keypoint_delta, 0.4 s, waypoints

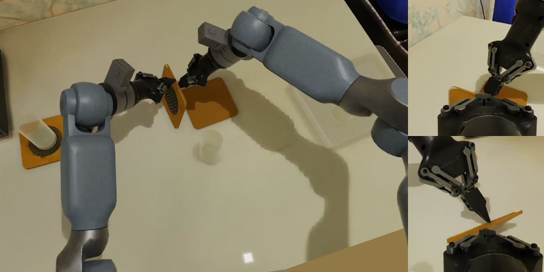R -72 854 505, -61 79 -2, -2 0 100, 0. L -82 822 504, 54 62 57, 73 0 -69, 0. Camera 976, 0 92 38, 100 0 0

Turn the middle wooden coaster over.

R499495501498500503498499503 L496486497501499501501498501
